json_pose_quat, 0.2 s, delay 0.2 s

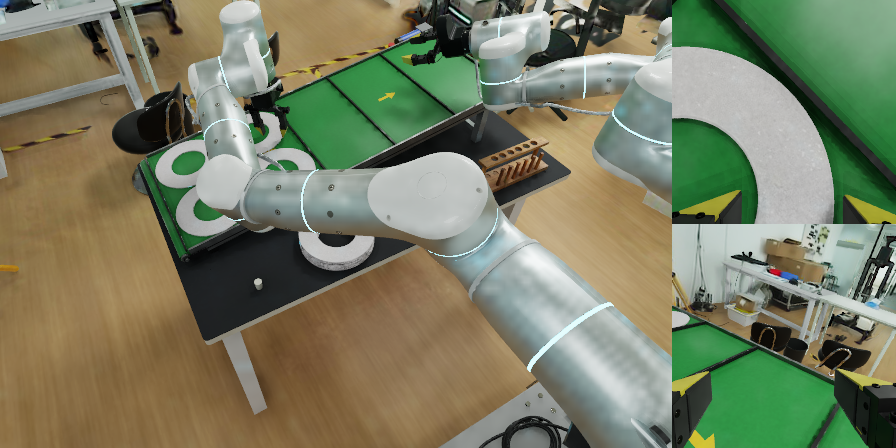R 938 -252 265, 75 57 -34, 65 -74 17, 85. L 975 201 107, -1 -12 -99, -70 -71 9, 59. Camera -86 567 958, 57 -31 -76, -49 -87 -1
{"right": {"position": [0.938, -0.252, 0.265], "rotation": [0.133, -0.748, -0.333, -0.558], "gripper": 0.085}, "left": {"position": [0.975, 0.201, 0.107], "rotation": [0.057, 0.924, -0.376, 0.020], "gripper": 0.059}}

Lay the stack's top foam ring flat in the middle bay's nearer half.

{"left": {"position": [0.975, 0.202, 0.123], "rotation": [0.057, 0.925, -0.376, 0.021]}}
